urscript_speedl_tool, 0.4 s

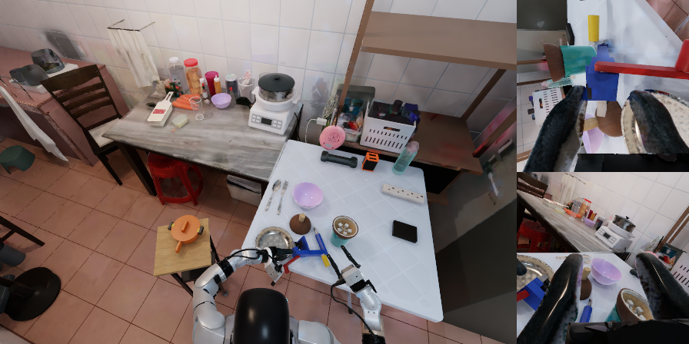R 248 786 311, -44 -9 89, 83 -42 37, 44. L 106 937 359, 89 41 20, -40 91 -9, 37. Camera 1034, -1 76 65, 100 2 0

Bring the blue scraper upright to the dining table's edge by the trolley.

speedl(in_tool([0.000, 0.000, 0.000, 0.00, 0.00, 0.00]), a=5) # right
rq_move(98) # right
speedl(in_tool([-0.012, -0.015, 0.044, -0.07, 0.01, -0.04]), a=5) # left
rq_move(80) # left
